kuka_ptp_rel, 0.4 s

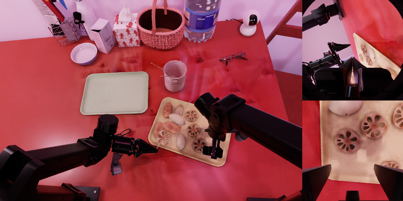R joints 33 98 63 -57 1 136, 238 -142 64, -1 -2 -100, 98 -20 -1, 78. L joints -25 85 21 22 63 146, 184 57 96, -5 -95 -31, 31 28 -91, 1. Camera 2 -4 778, 48 11 -87, 7 -99 -9

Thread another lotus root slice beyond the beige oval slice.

R: PTP_REL {A1 -0.21, A2 -0.13, A3 -0.45, A4 0.30, A5 -0.08, A6 0.36}
R: GRIP(78.9)
L: GRIP(0.0)
